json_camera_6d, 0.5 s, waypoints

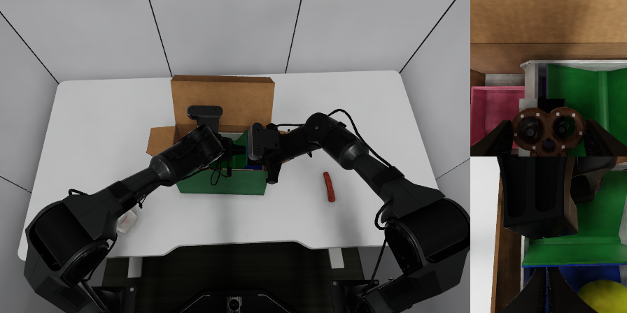R 40 11 778, -61 28 74, 5 -92 39, 0. L -57 -17 790, 0 1 100, 100 4 0, 52. Camera 880, 0 -42 -91
{"right": {"position": [0.040, 0.011, 0.778], "rotation": [-0.789, -0.273, -0.550, 0.048, -0.921, 0.387], "gripper": 0.000}, "left": {"position": [-0.057, -0.017, 0.790], "rotation": [0.036, -0.999, 0.009, 0.999, 0.036, -0.002], "gripper": 0.052}}

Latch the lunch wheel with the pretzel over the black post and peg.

{"right": {"position": [0.040, 0.011, 0.778], "rotation": [-0.792, -0.267, -0.549, 0.040, -0.920, 0.389], "gripper": 0.000}, "left": {"position": [-0.057, -0.017, 0.790], "rotation": [0.032, -0.999, 0.001, 0.999, 0.032, -0.003], "gripper": 0.067}}
